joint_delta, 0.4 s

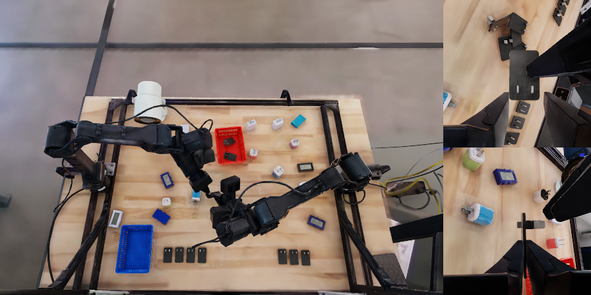R joints 25 118 92 -36 48 -4, -79 24 152, 55 60 -58, 72 1 70, 2. L joints 5 95 72 -39 33 -36, -58 64 174, -50 -46 -74, -66 -36 67, 27. Camera -302 15 1041, 41 -1 -91, 0 -100 1

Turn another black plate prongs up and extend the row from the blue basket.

R500500500500500500498 L483520487541496487497
